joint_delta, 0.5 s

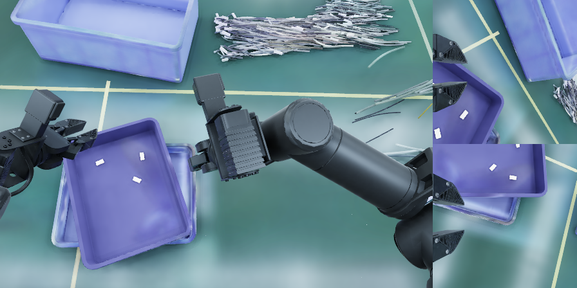R joints -58 -33 59 -108 -145 43 -90, 418 -28 223, 25 17 -95, 29 -95 -9, 37. L joints -14 42 -8 -129 20 78 -24, 507 249 197, 62 -30 -72, -56 -81 -15, 29. Camera 160 -8 872, 42 -5 -91, -3 -100 4

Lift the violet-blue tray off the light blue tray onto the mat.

R374608626653366489515499 L334650315520562544415499
